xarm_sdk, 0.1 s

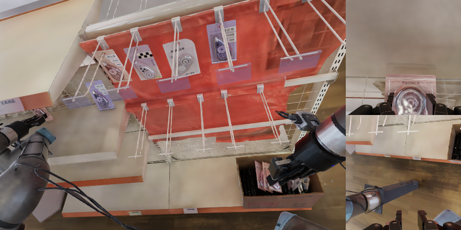R 179 -123 913, -11 50 -86, 11 -85 -51, 26. L 579 842 862, 87 1 -50, -1 100 0, 50. Camera -1 -4 1478, 59 21 -78, 1 -97 -26
right.set_servo_cartesian([178.6, -123.4, 913.2, -149.3, 2.3, 9.0])
right.set_gripper_position(256)
left.set_servo_cartesian([579.2, 842.3, 861.9, -179.6, 60.3, -179.2])
left.set_gripper_position(485)

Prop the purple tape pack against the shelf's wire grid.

right.set_servo_cartesian([178.5, -123.3, 913.2, -149.2, 2.4, 9.0])
right.set_gripper_position(255)
left.set_servo_cartesian([579.8, 844.6, 860.7, -178.8, 60.2, -178.3])
left.set_gripper_position(254)
